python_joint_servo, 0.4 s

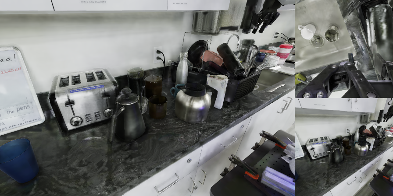R joints -10 -10 -25 -114 -1 121 -16, 473 -341 499, 24 -11 -97, 35 94 -2, 39. Camera 54 634 583, 75 -44 -50, -52 -85 -3
arm.servo_j([-0.180, -0.171, -0.436, -1.983, -0.021, 2.107, -0.284])
arm.gripper.move(0.039)

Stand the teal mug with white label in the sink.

arm.servo_j([-0.162, -0.332, -0.310, -2.129, -0.104, 2.083, -0.055])
arm.gripper.move(0.040)
